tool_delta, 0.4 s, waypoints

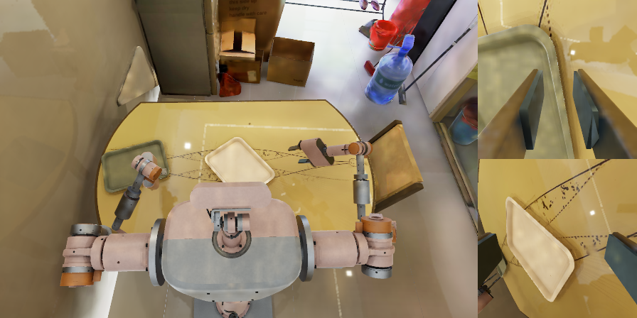R 282 1126 713, -61 72 35, 63 70 -35, 78. L -350 1174 621, -1 95 31, 15 31 -94, 22. Camera 1250, 1 85 52, 100 -2 0

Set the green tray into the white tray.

R498502502500499500499 L439518516526463481499
